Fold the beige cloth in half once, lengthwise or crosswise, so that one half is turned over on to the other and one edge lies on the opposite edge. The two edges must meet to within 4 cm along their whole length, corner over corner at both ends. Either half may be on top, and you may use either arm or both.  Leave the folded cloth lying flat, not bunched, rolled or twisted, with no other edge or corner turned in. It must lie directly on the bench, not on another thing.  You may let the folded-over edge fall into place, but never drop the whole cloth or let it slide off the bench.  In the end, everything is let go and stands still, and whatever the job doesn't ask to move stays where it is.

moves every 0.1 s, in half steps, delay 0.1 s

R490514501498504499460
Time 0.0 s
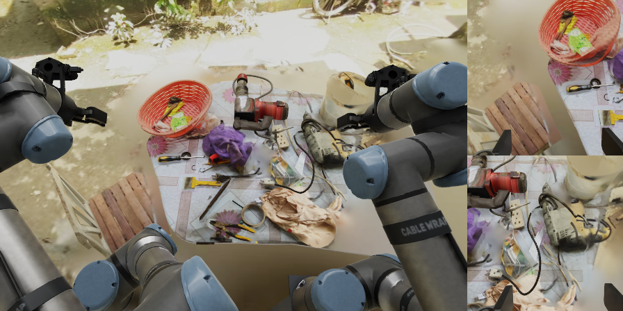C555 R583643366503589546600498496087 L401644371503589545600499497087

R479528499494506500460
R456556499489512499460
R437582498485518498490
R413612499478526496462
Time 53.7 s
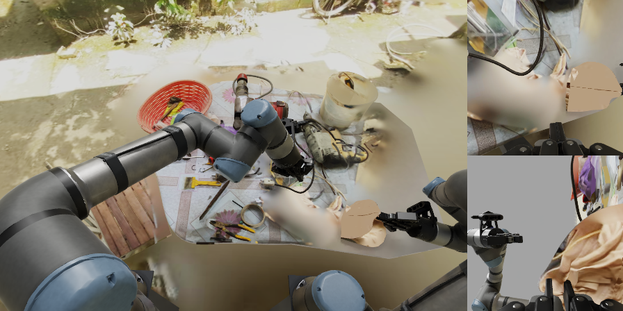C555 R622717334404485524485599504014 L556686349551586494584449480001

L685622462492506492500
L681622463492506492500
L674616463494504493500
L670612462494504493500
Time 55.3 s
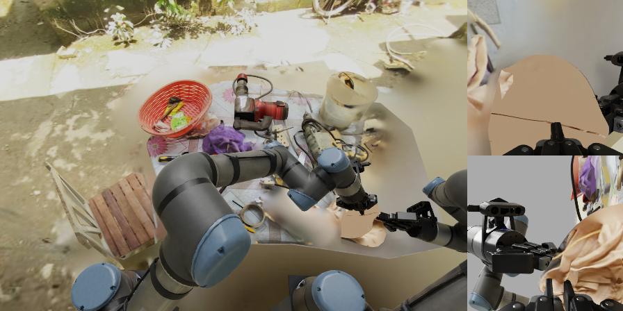C555 R622717334404485524485599504014 L611720337556582486579442480000

hold
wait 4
R502500499498500501523 L502498499
R504500499500500500523 L505498496
R512498497499500496523 L511498495
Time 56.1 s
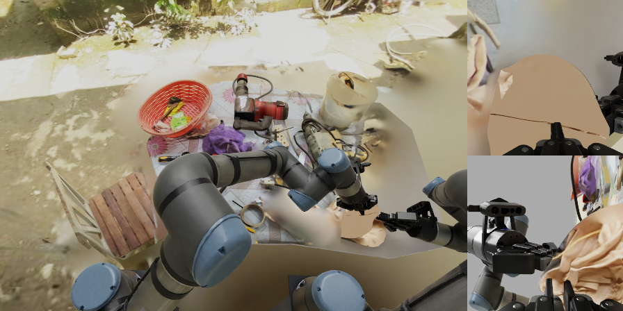C555 R622717334404485524485599504013 L612721337556582486579442480000

R521494494498500492523 L515500494
R535490491496500485514 L521502492
R546484487493500475500 L527502493
R558480484490500463500 L535504491
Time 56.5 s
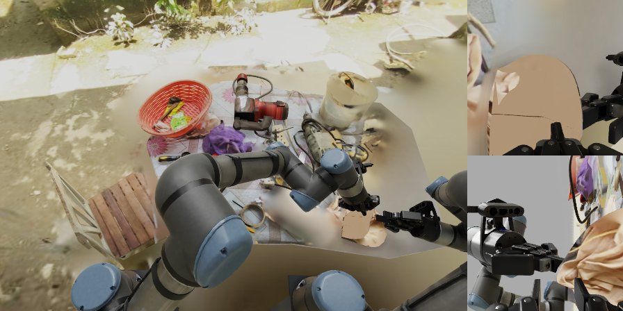C555 R624717333404488524488599503036 L614720336556582486579442480000

R564476483487500452500 L539506489
R569474481485500438495 L542508488
R571472480482502428495 L544510488
R564480483480502418483 L541512489
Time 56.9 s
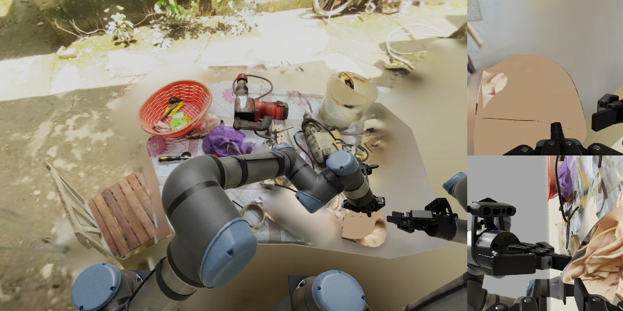C555 R631714331403507524507600499036 L618721335556582486579442480000

R556486485478502411483 L537512490
R544502488477502409475 L527510493
R533516493477502409475 L519508495
R522526496479502417478 L512506497
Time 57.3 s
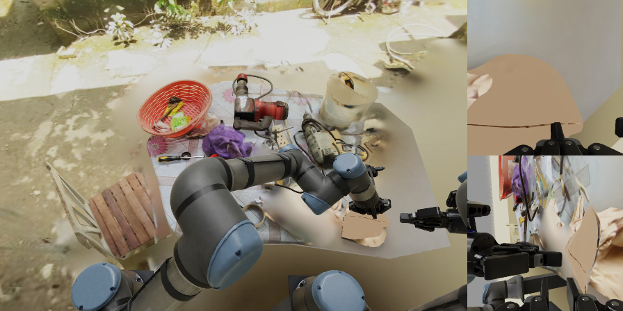C555 R638713329412542522541591490020 L623722334556582486579442480000

R512532499482502426480 L508504498
R506526500488502447491 L504502499
R504518501491502465493
R502512499495502481500
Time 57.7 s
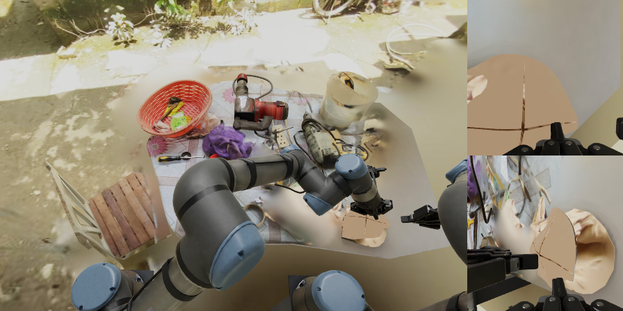C555 R639716329429569518567573484000 L624723333556582486579442480000

R500506500497500490500
R499504498
hold
hold
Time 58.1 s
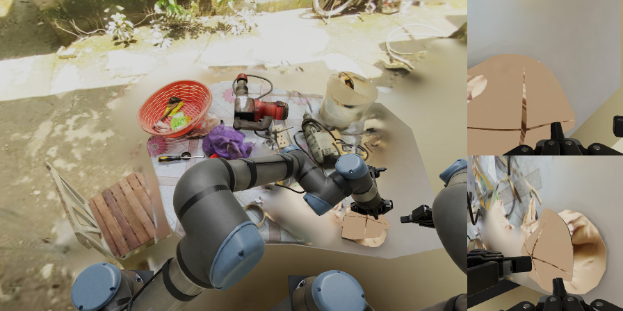C555 R640717329434573517571568482000 L624723333556582486579442480000

hold
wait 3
R490514501498500494500 L485482504500500500526
R482526501496500486500 L467464507500500500526
R472546504493502475500 L440432514500500500526
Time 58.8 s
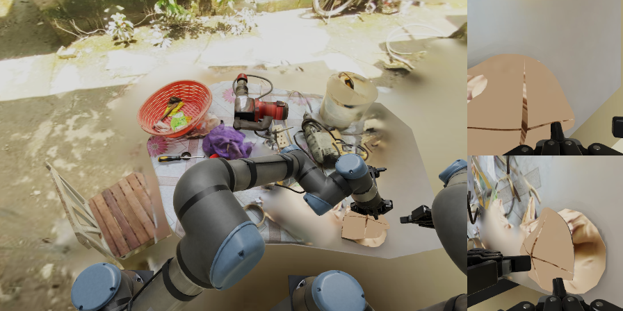C555 R639718329434574517571568482000 L624723333556582485579443480000

R464562504491502467500 L417402521502500499526
R464574504490502463500 L393386527502500501520
R466582503490502463500 L378376531503500503507
R472582504493500469500 L365376537502500506523
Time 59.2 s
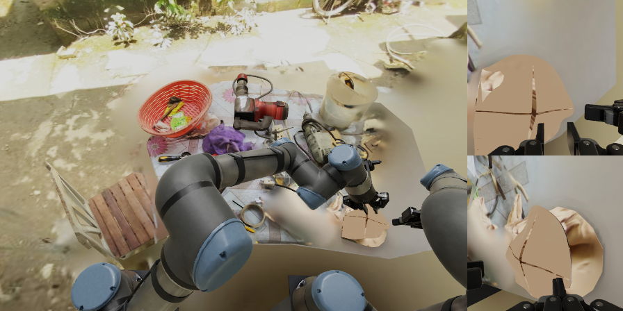C555 R635724329444581514579558480000 L615713336555582486580443480026

R480580503495500472500 L356378541503500510523
R486568504496500478500 L349386546503500512531
R490556503495500483500 L343392547504500514530
R494540502497500488500 L347404548503500512530
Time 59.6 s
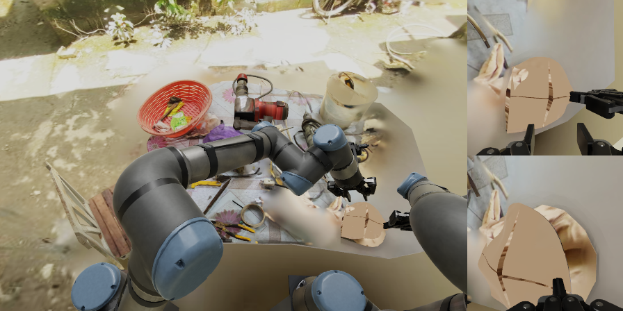C555 R633734330454588512585547479000 L598699341552584487582446480047

R496526501498500494500 L353414546503500512527
R502496499 L370426540503500510522
R508468498 L385438535503500510520
R517432495499500504519 L408450529502500508514
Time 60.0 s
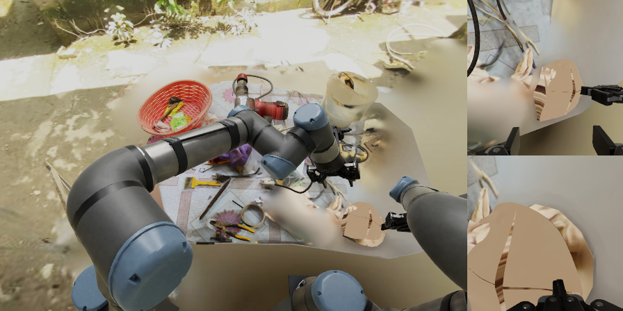C555 R632737330457590511587544478000 L581688346548587488584450479075

R528402495502502506519 L425460522502500506512
R539386491503502512540 L450474516501500504505
R547376489504502515540 L467484509
R551382488505500517540 L481490505
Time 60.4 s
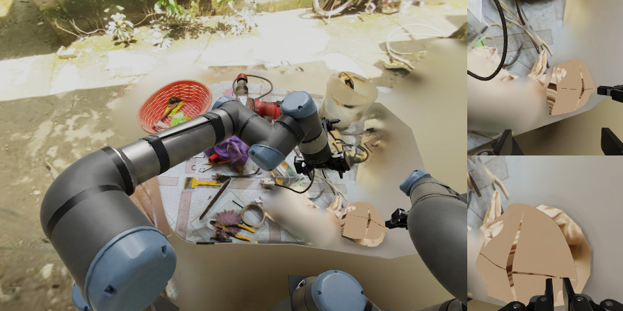C555 R635727329455589511586546478016 L572684349546588488586453479087

R553390488505500519540 L490494503
R549408489505500517540 L494496502
R543424490504500515540 L496496501
R531448492503502512536 L498496501
